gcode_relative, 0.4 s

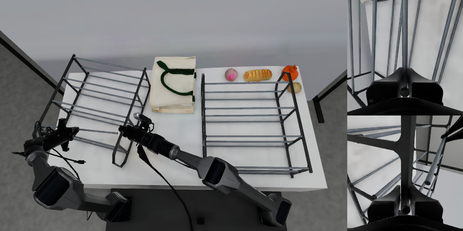R 323 314 179, 41 78 -47, 9 48 87, 15. L 316 531 200, 60 -16 -78, -79 6 -62, 7. Camera 18 7 1084, 38 8 -92, 2 -100 -8

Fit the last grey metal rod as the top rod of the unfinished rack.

T1 G91 G1 X0.0 Y0.0 Z0.0 A0.0 B0.0 C0.0 S0.0
T2 G91 G1 X-0.6 Y-0.6 Z0.8 A0.1 B-0.2 C0.0 S0.0
